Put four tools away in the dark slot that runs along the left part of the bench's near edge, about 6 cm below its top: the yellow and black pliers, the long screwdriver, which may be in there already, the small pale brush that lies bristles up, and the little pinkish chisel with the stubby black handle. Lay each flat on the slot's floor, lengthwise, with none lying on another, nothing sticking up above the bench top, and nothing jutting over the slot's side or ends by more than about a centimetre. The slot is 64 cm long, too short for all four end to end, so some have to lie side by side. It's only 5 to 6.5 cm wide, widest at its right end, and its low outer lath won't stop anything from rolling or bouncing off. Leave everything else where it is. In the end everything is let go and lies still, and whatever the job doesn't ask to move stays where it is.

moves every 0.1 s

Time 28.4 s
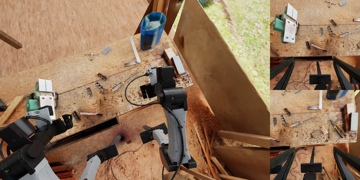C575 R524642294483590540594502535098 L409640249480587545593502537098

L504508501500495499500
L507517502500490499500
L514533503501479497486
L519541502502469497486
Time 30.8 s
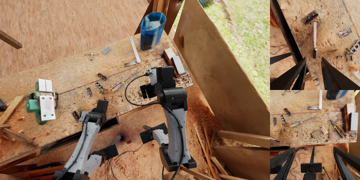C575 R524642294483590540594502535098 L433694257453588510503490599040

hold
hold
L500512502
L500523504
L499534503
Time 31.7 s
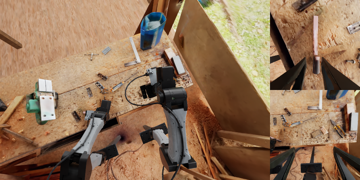C575 R524642294483590540594502535098 L434711261453588511503489599040

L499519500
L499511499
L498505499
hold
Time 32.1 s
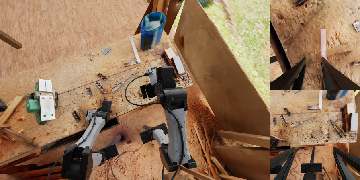C575 R524642294483590540594502535098 L434715260453588511503490599040

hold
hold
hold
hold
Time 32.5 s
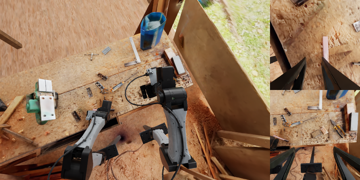C575 R524642294483590540594502535098 L434715260453588511503490599040

hold
L499490499
L499480498
L506464500501501498500
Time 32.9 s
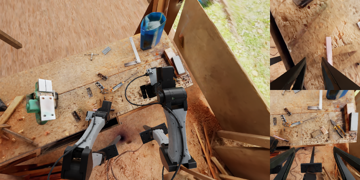C575 R524642294483590540594502535098 L433714257453588506504495600040

L512449508505500497500
L535449521508500493500
L556458526508498490500
L564469525507497488500
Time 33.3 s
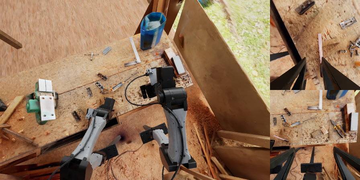C575 R524642294483590540594502535098 L443699262456589509507493600040

L561479521505494487500
L546487514504494489500
L535490510503494491500
L521492505502495494500
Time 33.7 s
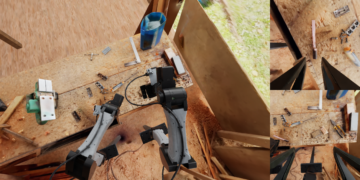C575 R524642294483590540594502535098 L456695266463592510504491599040

L514494503502496495500
L509495501502497496500
L509495501501498497500
L508495501501498497500
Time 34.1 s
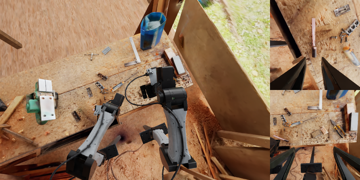C575 R524642294483590540594502535098 L457695267464593510502490599040

L508495501501499497500
L507496502
L504498501
L502498501
